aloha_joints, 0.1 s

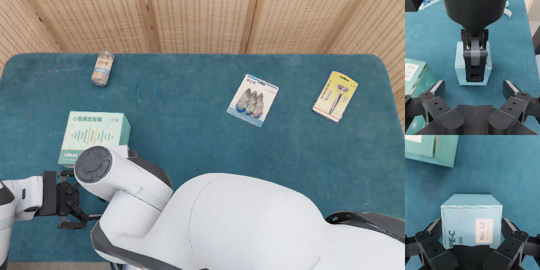R joints 19 29 32 -121 -26 143 8, 359 204 62, 0 1 -100, 27 -96 -1, 84. L joints -15 -3 45 -158 -57 125 106, 338 284 105, 20 -70 -68, -96 -27 0, 85. Camera 243 8 859, 37 2 -93, 8 -100 1
[-0.259, -0.047, 0.781, -2.763, -0.991, 2.185, 1.859, 1.00, 0.328, 0.509, 0.563, -2.105, -0.448, 2.502, 0.145, 0.99]

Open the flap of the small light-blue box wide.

[-0.259, -0.044, 0.778, -2.762, -0.988, 2.186, 1.856, 1.00, 0.303, 0.460, 0.595, -2.127, -0.413, 2.478, 0.127, 1.00]
